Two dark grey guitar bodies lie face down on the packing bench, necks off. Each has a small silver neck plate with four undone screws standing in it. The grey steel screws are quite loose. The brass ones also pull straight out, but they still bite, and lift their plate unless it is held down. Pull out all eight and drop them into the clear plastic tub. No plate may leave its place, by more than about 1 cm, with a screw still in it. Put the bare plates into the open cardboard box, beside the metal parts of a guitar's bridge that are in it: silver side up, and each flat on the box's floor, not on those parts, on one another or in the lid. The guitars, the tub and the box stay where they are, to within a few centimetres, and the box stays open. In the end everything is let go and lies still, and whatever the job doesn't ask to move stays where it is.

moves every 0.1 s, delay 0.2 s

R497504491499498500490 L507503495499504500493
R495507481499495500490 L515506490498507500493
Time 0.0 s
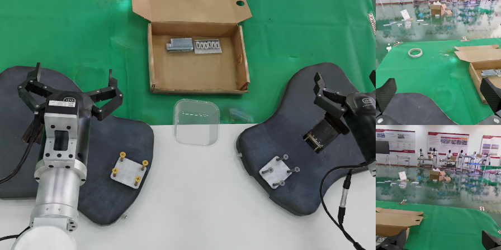C566 R609664360490528596599495512119e624620209 L475665348497529596400497498120e481619196

R491514464497491500469 L525511480496513501480
R492519451496489501473e493491470 L536514473495519501483
R489522443495487500460 L540517468494521501472
R489525440495487500469 L543518466493522501480
R487526438495485499460 L547519465492522502473
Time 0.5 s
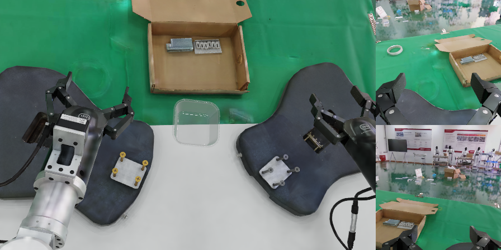C566 R604669344474531592596496528086e620617200 L489669340518534592402497521098e476616193

R489527438494485500466 L552518466492521502481
R490529440494486500460 L556514468492520503475
R492531441494487499468 L558510471493518504483
R498537448494490498468 L559507474493516506479
R505541455494493498480 L562506474493515506486
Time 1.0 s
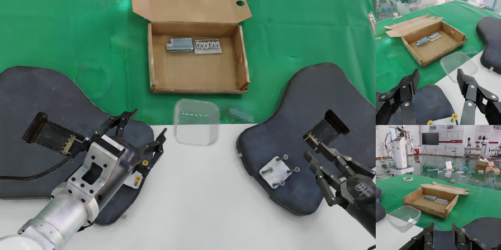C566 R597681313451538579585499553026e624611190 L514679324548548574416499555060e463610195

R508534471495497499493 L562500478494514506483
R510526485497500499500 L560499480494512505489
R506512495 L544497488496508503490
R503504498 L531497492497505501494
L514498496
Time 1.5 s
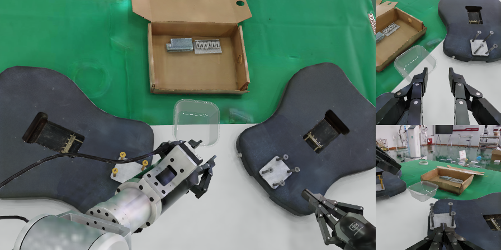C566 R599697297446545571579500561000e627611191 L542683312556563554431500572035e463613204

L506497499
hold
hold
R495502507502500501500 L506501499500500501500
R490504515504500503500 L512503499499500502500
R483508523506500505500 L525505496497501503500
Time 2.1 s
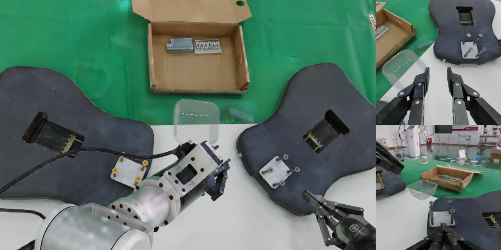C566 R599697297446545571580500561000e626612192 L548683311557565551433500574030e468616206

R480512528507500505500 L532507496496501505500
R482515525504501504500 L543507495495501505500
R487515520502501503500 L548509494494500506500
R493512510 L545508493494500505500
R498510504 L541507493495501504500
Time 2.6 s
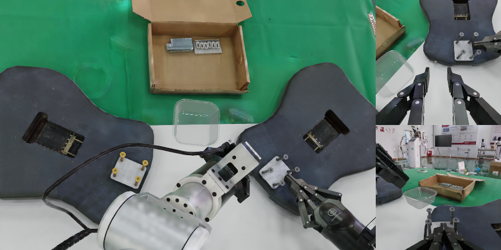C566 R591703307443535575580499561000e622620206 L561688309550573546433499574030e483623210

R500508500 L527507496496501503500e518502519
R501506500 L521504496497501502500e505501519
R502506499 L507503499
R502505498 L505500499
R502505497
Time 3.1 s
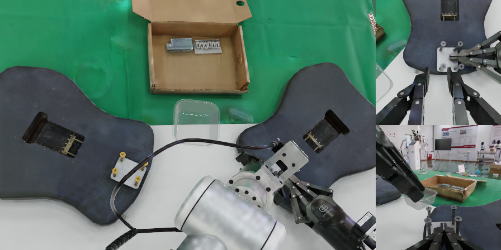C566 R589705310443532575580500560000e621622213 L576691308545580540433500574030e498625218

R502505497
R502505497
R502505497
R502505497
R502505497
R502505497 L504502503
R502505497 L509503506
R502505497 L510508507
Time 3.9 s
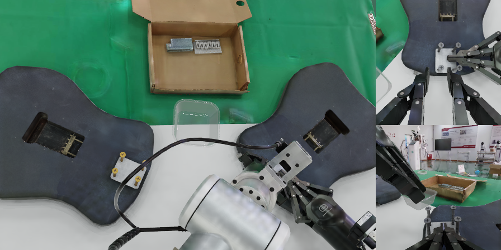C566 R589705310443532575580500560000e621622214 L577691308545580540434500575030e498625219

R502505497 L509514506e493499514
R502505497 L503517503e487499514
R502505497 L499516502
R502505497 L499509501500500500478
R502505497 L500502500500500500478
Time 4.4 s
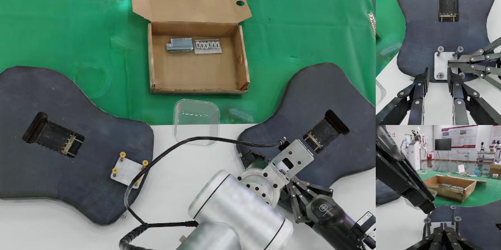C566 R589705310443532575580500560000e621622214 L580697310545580540433500575030e498625223

R502505497 L500499500500500500485e493499506
R502505497 Le493499506
R502505497
R502505497
R502505497 L500499500500500499505
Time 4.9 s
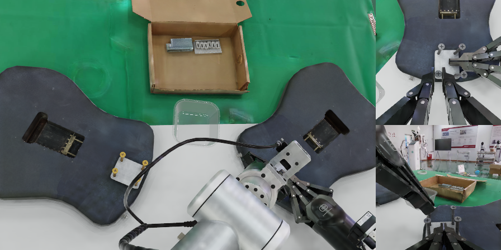C566 R589705310443532575580500560000e621622214 L580698310545580540434500575012e496625225

R502505497
R502505497
R502505497
R502505497
R502505497 L501496501
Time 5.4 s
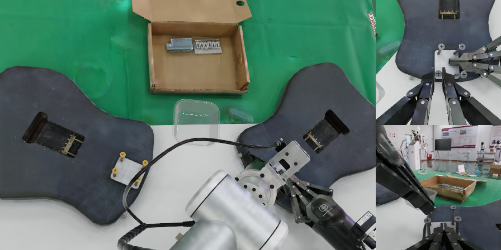C566 R589705310443532575580500560000e621622214 L580698310545580540434500575012e495625225

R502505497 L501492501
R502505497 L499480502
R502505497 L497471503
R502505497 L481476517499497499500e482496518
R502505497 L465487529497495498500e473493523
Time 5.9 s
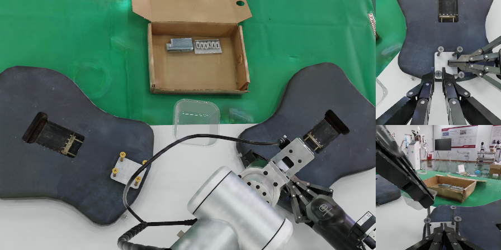C566 R589705310443532575580500560000e621622214 L580693310545580540434500575012e494625227

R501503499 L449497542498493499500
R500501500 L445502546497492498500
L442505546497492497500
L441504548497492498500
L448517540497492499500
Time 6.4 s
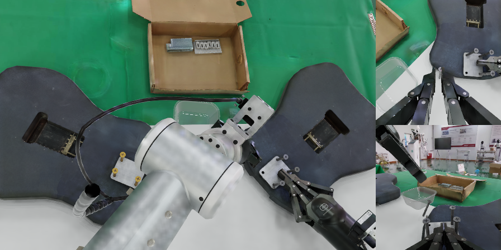C566 R589705310443533575580500560000e621622213 L561689325546580539428509568008e483621235

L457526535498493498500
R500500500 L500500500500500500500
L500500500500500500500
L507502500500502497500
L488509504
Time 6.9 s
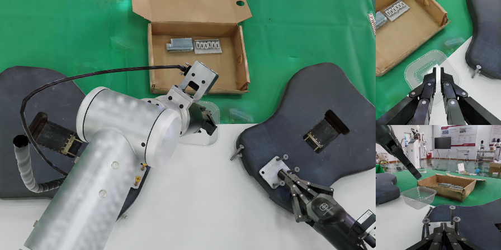C566 R589705310443533575580500560000e621622212 L545693338545579541423512562007e477618241

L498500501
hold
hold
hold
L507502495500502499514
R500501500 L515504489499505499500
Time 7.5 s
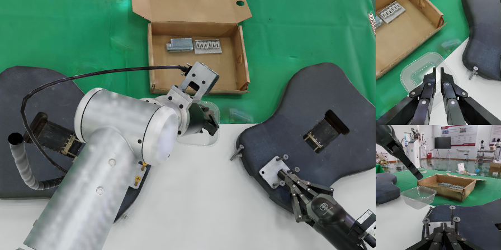C566 R589705310443533575580500560000e621622212 L544694338546579540423513562007e477618242

L529509477498509498507
L539510470498513497500
L539516471499513497506
L536520475499511497506
L523522486498506498500
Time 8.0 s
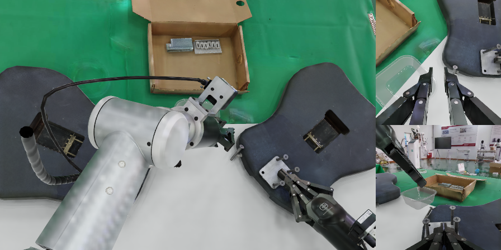C566 R589705310443533575580500560000e621622212 L557697330555577532434517573019e479618242

L511523496
L502514502
L501505499
hold
hold
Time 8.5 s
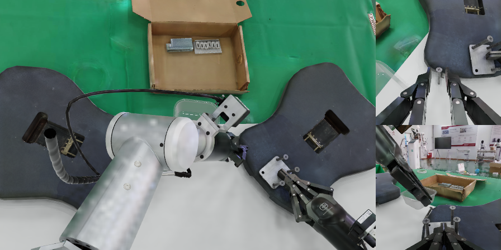C566 R589705310443533575580500560000e621622212 L566705325559577526440519578024e485619244

hold
L504506501
L506512502
L505511501
L503508501
L502503501500500500482
L501501499500500500482
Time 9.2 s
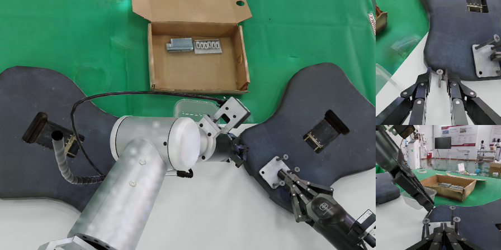C566 R589705310443533575580500560000e621622212 L567709326559576526440519578024e487619245

L500500500500500500489
L500501500500500500495
L500501499500500500495
L500500499500500500495
hold
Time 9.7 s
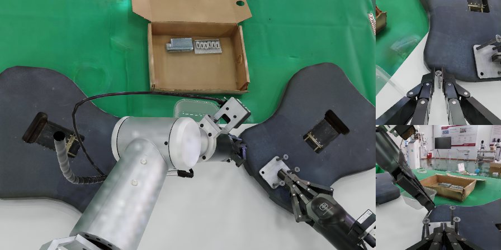C566 R589705310443533575580500560000e621622212 L568709326559576526440519578012e488619245

hold
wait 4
L499489500
L498478499
L495465501
L493458502501499500490
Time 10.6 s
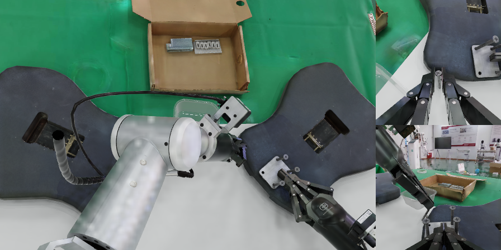C566 R589705310443533575580500560000e621622212 L567707326559577526440519577012e486619245

L478466516501494502490
L467476526501491503490
L456486534502487504490
L454491537502486503490
L465509528501490502490
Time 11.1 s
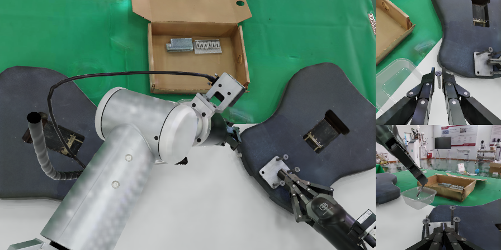C566 R589705310443533575580500560000e621622212 L556693332553579532431517571012e479618244

L474524521501492502490
L488528508500496501490
L497525501
L500514500
L500505499
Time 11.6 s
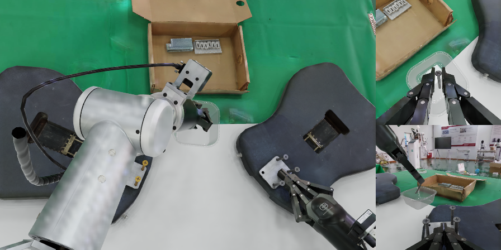C566 R589705310443533575580500560000e621622212 L542700342545580541422513561012e478617244

hold
L502499501
L502499501
L502499501
hold
hold
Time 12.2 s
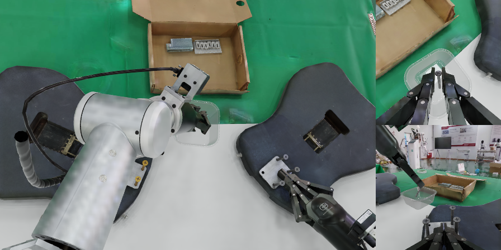C566 R589705310443533575580500560000e621622212 L542702342545580540422514561012e479617244

hold
L500498500500500500519
L500498500500500500519
L506494496501502501515
L513490492502504502505
L528483483504508504500
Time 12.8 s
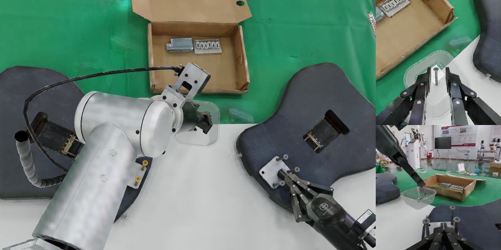C566 R589705310443533575580500560000e621622212 L542701342545580541422513561026e480618244

L539477477505510505500
L551476473505510503500
L553479471504509503500
L556488468502507502500
L558493468501504501500
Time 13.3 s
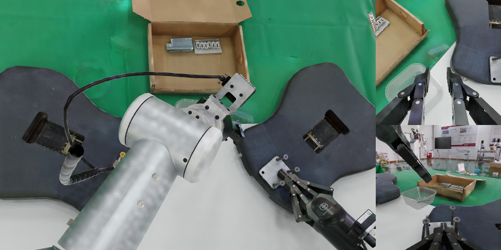C566 R589705310443533575580500560000e621622212 L559692334544580541430502571029e484620242

L555500467
L553503468
L534514477
L519524485e503500500
L504525494e493499505
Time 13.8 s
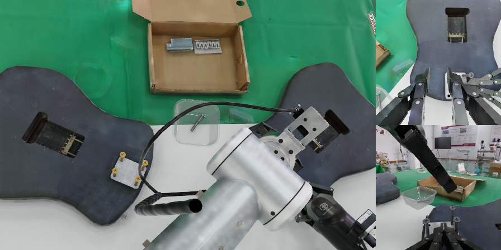C566 R589705310443533575580500560000e621622212 L586689321545579541433500574029e499623238

L499519498
L497509501500500500479
L497503500500500500479
L498501500500500501486e493498506
Le494498506
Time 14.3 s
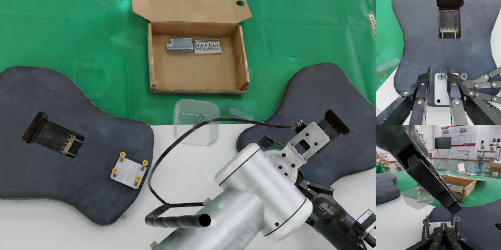C566 R589705310443533575580500560000e621622212 L589698319545580540433501575017e500623239

hold
hold
L499501500500500500505
hold
hold
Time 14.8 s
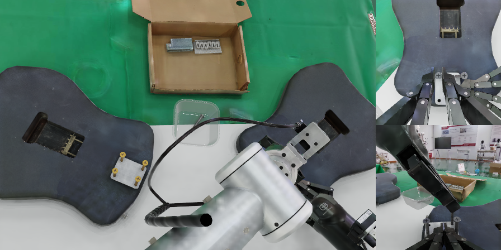C566 R589705310443533575580500560000e621622212 L589697319545580540434500575012e499622240

L499496500
L499492500
L497480502500499500490
L495470503
L477474514500498498490e475493514
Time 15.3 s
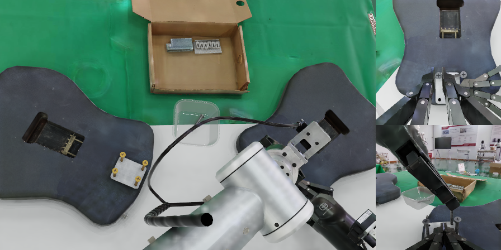C566 R589705310443533575580500560000e621622212 L588695319544580540433500575012e497622241

L459486523498496497490e462491513
L440497532498494498490
L438499534498493496490
L433503536497492497490
L433503535497492498490
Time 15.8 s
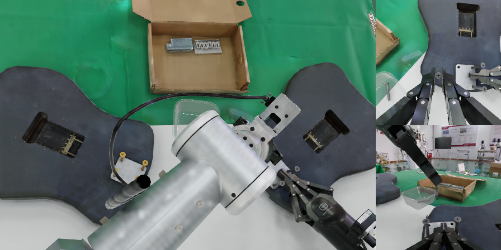C566 R589705310443533575580500560000e621622213 L571688326546580539429507570012e484619244

L440512532498492498490
L448524528498493498490
L470530514498496499490
L485529507
L499517500
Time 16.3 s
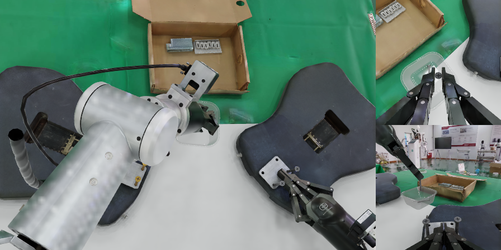C566 R589705310443533575580500560000e621622213 L542696339545580540422513562012e471613245

L500508498
L502500500
L502499500
L502499500
L502499500
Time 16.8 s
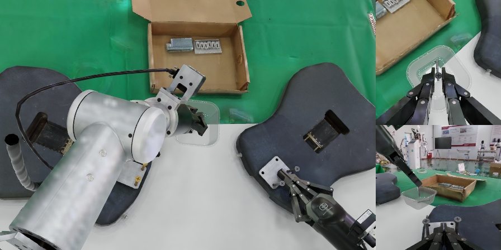C566 R589705310443533575580500560000e621622213 L540701340545580540421514560012e472614246

L502499500
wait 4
L500499500500500500519
L500498500500500500519
L507494494501502501515
L513491487502504503505
L527485474504507504500
L537479465505510505500
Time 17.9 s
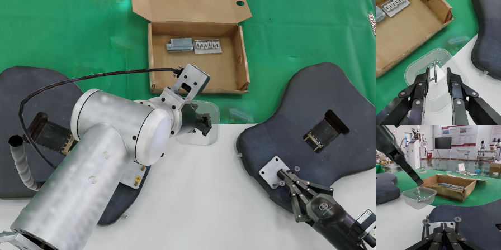C566 R589705310443533575580500560000e621622213 L542699340545580541422512562028e472614245

L548479457505510504500
L551481456505508503500
L554490451502506501500
L553496452500503500500
L550501452
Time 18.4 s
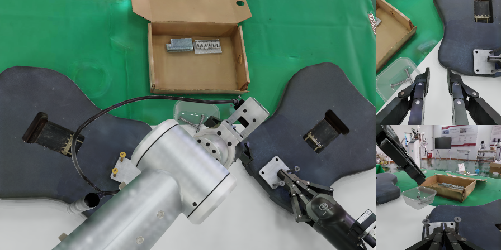C566 R589705310443533575580500560000e621622213 L562690323543580542430500572029e477619238

L549503453
L534514466
L520524478
L503526491
L500520495
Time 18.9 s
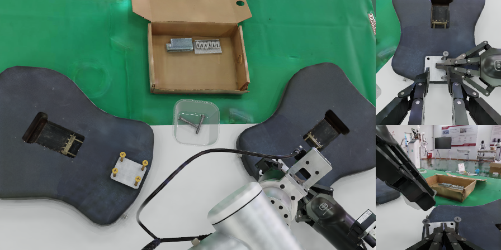C566 R589705310443533575580500560000e621622213 L585692305545579542432500573029e492624229

L497511500500500501479
L497504500500500501479
L498501499500500501486
L498501499
L498502499
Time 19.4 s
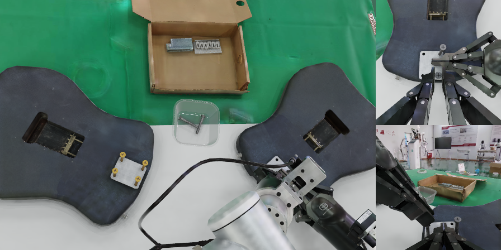C566 R589705310443533575580500560000e621622213 L586698304544580541432500573012e493625227

L498502499
L498502500500500500505
L499501500
hold
hold
hold
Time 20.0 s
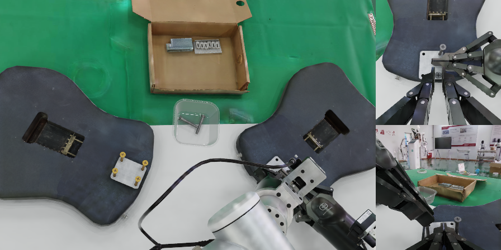C566 R589705310443533575580500560000e621622213 L586698304544579541432500573012e493625227

L499497500
L499493500
L499480501500500500490
L500470502
L490469515500499498490
L479474525499497497490e481494520
L460488541499495498490
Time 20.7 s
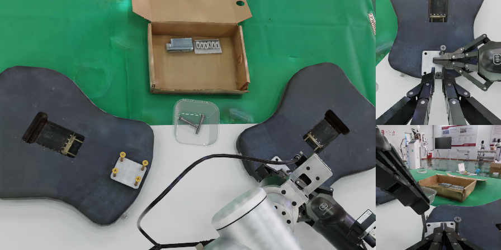C566 R589705310443533575580500560000e621622213 L584691303544581540432501573012e491624229

L455497546499494497490
L447502552499493498490
L448502550498493497490
L447502553499493497490
L447503551499493498490
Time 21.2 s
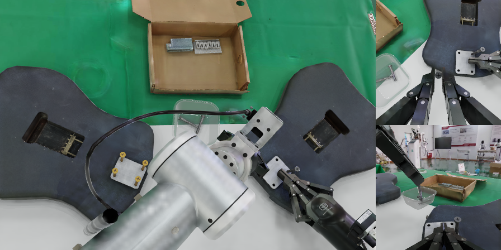C566 R589705310443533575580500560000e621622213 L563689320545580539426509567012e478619237

L454514544499493498490e492492513
L463524537499494498490e500496511
L479528519498496499490
L492524510
L502512504
